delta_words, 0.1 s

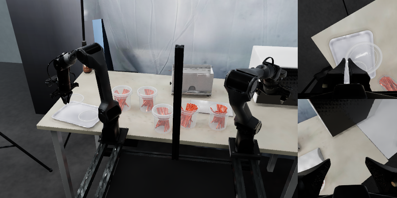R 574 644 1089, 38 81 44, 76 0 -65, 100. L -437 742 1207, -8 100 5, 61 1 79, 8. Camera 836, 0 52 86, 100 0 0

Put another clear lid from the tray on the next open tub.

R right 0 tipaway 0 L right 33 up 46 away 23 cw 7 close 8
